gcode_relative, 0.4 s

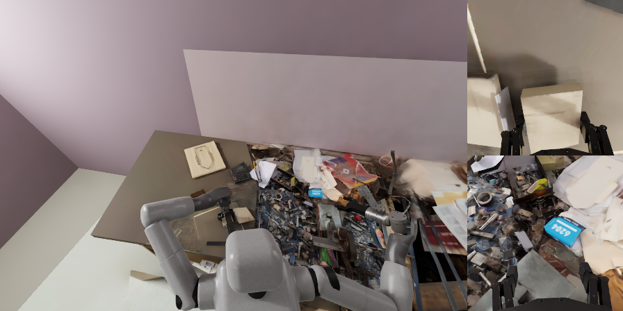R 362 -540 156, 72 40 -57, 49 -87 1, 72. L 375 98 34, 0 -1 -100, -25 97 -1, 61. Camera -78 59 1095, 67 -3 -75, -7 -100 -3

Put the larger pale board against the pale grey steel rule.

T2 G91 G1 X0.1 Y0.1 Z-9.0 A0.0 B0.0 C0.0 S48.0
